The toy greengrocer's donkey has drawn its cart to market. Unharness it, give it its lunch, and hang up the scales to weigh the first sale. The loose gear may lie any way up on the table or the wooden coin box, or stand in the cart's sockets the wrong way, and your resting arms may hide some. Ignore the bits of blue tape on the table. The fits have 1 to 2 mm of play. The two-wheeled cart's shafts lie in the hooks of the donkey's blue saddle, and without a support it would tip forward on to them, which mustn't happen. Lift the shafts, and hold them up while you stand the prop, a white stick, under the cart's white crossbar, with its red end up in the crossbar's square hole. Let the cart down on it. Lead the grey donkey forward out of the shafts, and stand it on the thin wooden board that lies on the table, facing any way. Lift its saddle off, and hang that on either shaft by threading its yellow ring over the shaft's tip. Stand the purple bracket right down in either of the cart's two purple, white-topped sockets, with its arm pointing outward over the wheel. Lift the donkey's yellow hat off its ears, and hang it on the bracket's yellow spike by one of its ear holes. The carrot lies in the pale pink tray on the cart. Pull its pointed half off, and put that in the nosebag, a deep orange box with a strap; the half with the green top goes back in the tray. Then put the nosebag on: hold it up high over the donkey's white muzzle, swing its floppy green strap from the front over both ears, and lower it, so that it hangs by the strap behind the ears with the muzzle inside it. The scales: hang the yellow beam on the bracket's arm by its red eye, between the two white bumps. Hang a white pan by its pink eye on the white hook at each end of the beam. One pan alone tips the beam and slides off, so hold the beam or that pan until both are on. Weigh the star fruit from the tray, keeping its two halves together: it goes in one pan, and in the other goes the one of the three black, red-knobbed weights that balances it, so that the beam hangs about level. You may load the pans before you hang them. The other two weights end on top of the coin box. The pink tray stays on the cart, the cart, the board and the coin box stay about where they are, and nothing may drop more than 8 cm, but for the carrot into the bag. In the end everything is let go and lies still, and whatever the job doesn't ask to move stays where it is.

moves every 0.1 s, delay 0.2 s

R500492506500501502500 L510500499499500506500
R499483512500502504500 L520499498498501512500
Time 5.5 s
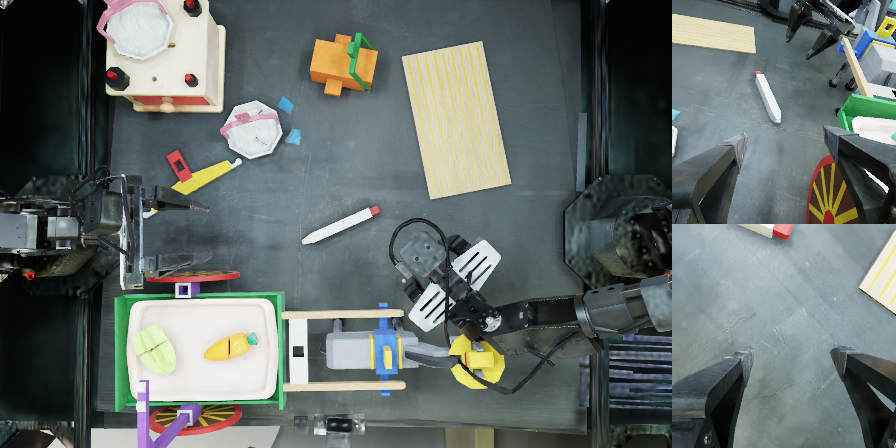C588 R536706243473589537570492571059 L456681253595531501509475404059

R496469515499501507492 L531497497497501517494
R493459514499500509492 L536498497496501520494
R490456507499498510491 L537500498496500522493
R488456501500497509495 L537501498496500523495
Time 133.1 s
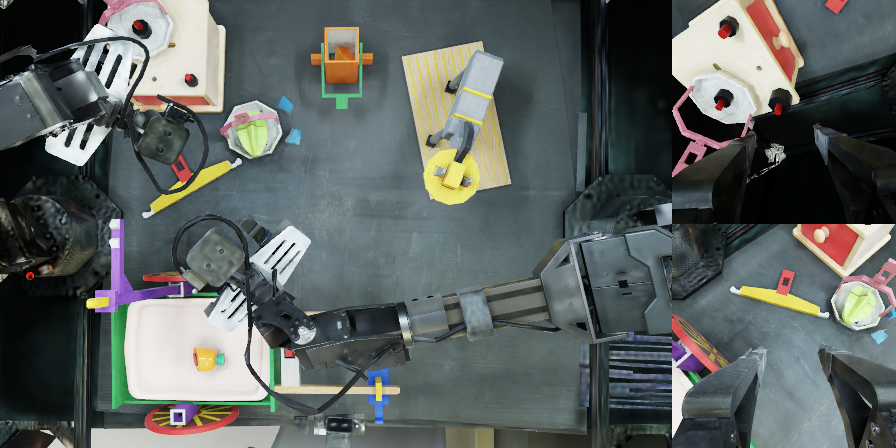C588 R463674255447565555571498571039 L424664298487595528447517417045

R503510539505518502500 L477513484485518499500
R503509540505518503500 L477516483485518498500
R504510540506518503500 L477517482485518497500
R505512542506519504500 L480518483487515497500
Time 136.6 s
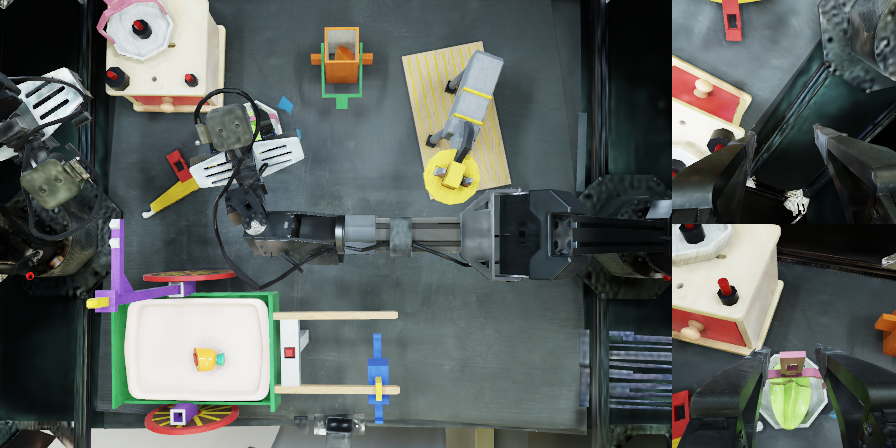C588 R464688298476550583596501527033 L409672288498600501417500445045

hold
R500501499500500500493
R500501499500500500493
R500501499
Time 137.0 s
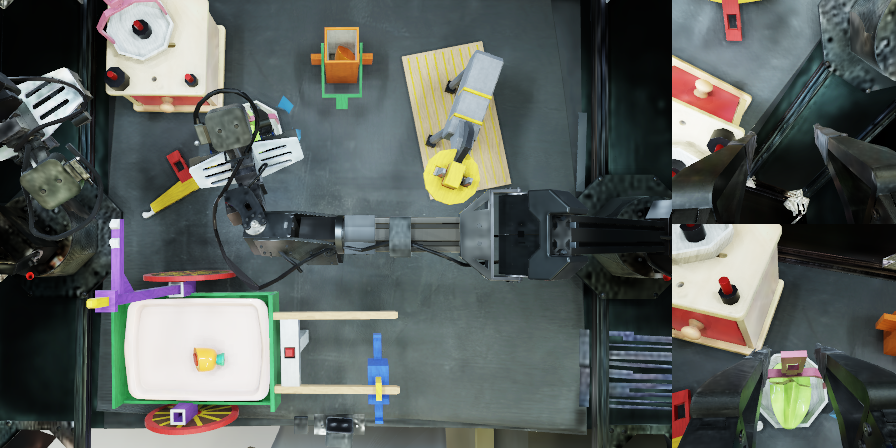C588 R464688298476550583596501527030 L409672288498600501417500445045

hold
hold
hold
R500499499500500500482
R500499499500500500482
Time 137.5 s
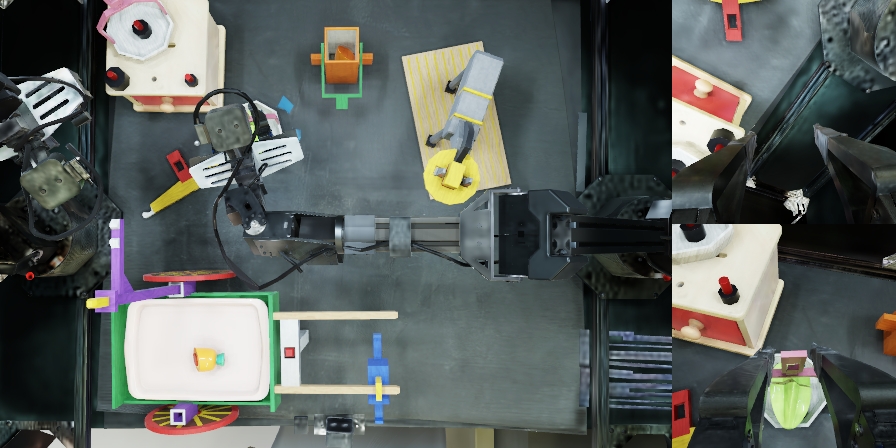C588 R464688298476550583596501527026 L409672288498600501417500445045

R500501500500500500491
R500500500500500500491
R500500500500500500491
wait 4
R500490500 L509498505501500499500
R501483500 L518495511502501498500
R502475496500498500490 L529491518504501496500
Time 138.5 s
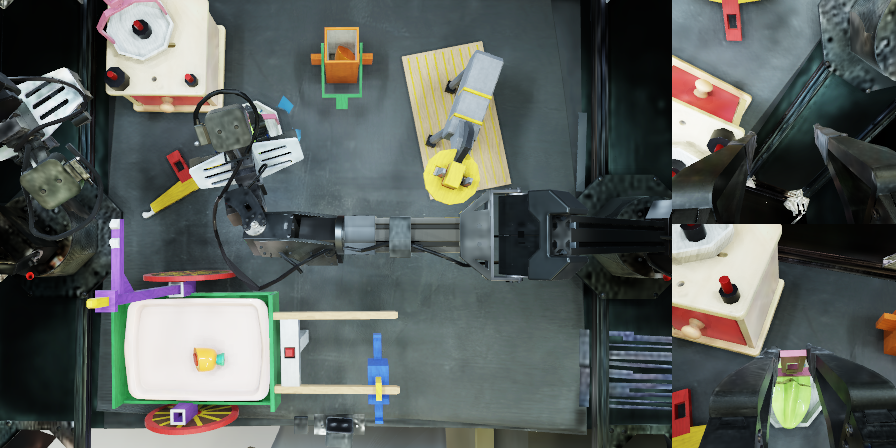C588 R464688298476550583596501528018 L409672288498600501417499445045

R504467492500495501490 L535489521505501494500
R509462482500490502490 L538491521506501493500
R514463473499485501490 L540493520506501493500
R517468470500483501490 L538501515506500493500
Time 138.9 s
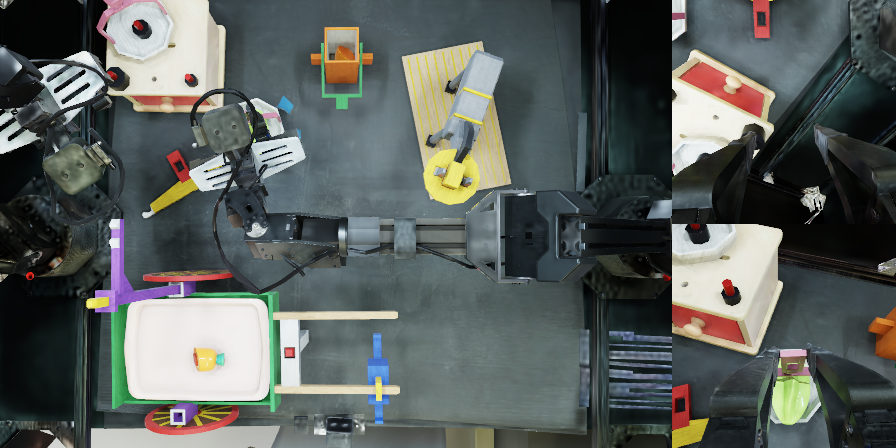C588 R466682296473551582595498532018 L420671295503600506416505446045

R518470471500483502490 L534508511505498492500
R519475474500484501490 L526518503504498493500
R520476476500485501490 L518525496502497495500
R521477476500486501490 L510532489500498499500
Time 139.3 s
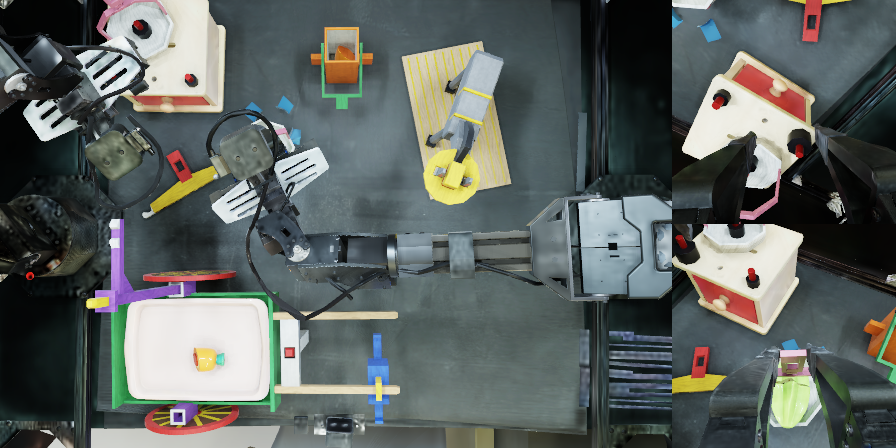C588 R471674285457552574586499551018 L431674299510599511418515445045

R521479476500486501490 L504535485498499501500
R521479476501485501490 L498535482497501503500
R522480475501485501490 L494535481496501505500
R523481475500485500490 L492536480495501506500
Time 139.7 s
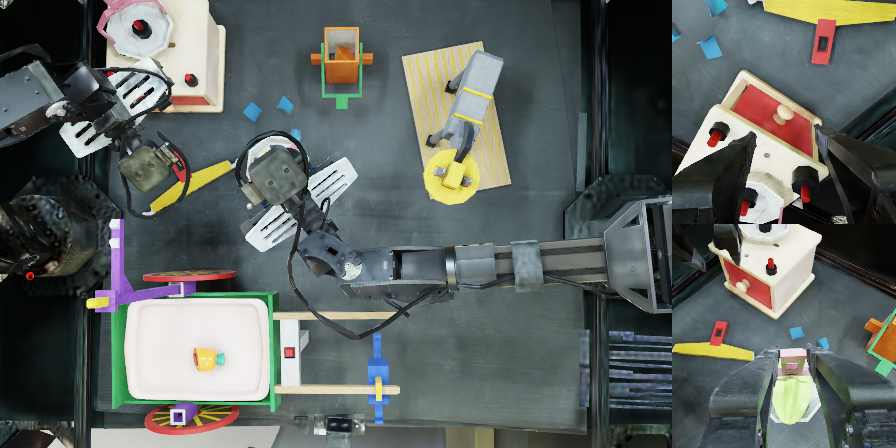C588 R477668277446552566577500564018 L434685295510599510419514443045

R524481475500485500490 L491535479495502507500
R525482475500485500490 L491530481496502506500
R526484475500485500490 L492526484497502505500
R525486475499485500490 L495515491498501503500
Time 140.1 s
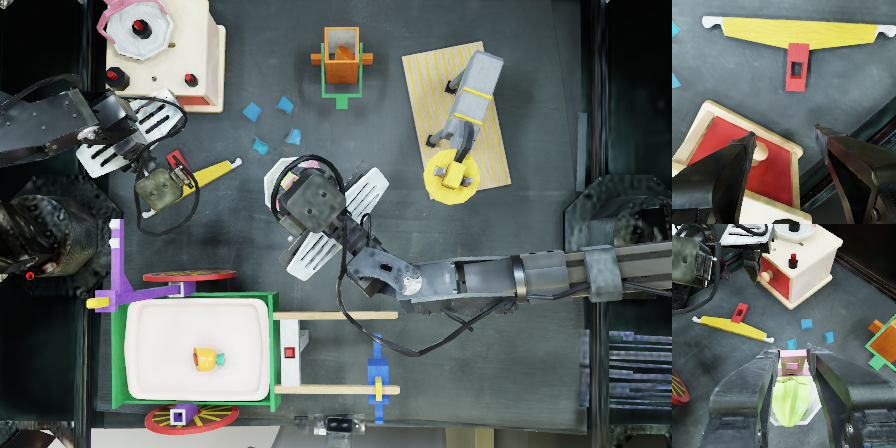C588 R485661268434551555564500577018 L431697289502600504417504444045

R525487477499486500490 L498506495
R524487478499487500490 L499502498
R524489478500487499490 L500500498
R525490477499487499490
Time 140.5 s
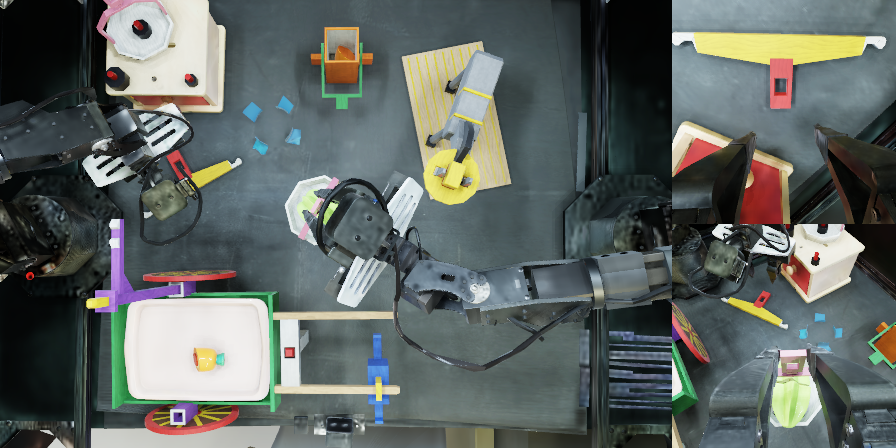C588 R494654260425550543549500587018 L429702286498600501416499445045

R526490477499486499490
R527489475499486500490
R528489474499485500490
R524492477499487500490
